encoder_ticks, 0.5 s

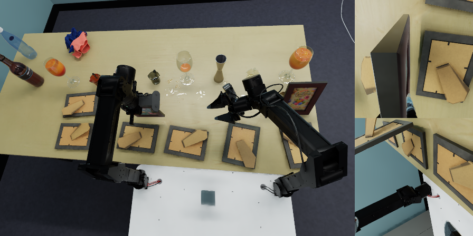R joints 24 94 69 -33 -62 53, 274 -19 182, -13 91 -39, -28 -41 -87, 74. L joints -4 90 99 -90 0 86, 287 280 212, 13 0 -99, -99 0 -13, 13. Camera -14 11 943, 33 14 -93, 5 -99 -13
2318,3113,2830,1670,1345,2654,74,2003,3069,3171,1019,2049,3026,13

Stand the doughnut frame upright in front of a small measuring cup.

2318,3151,2875,1463,1333,2213,74,2010,3238,3281,981,2049,3039,0
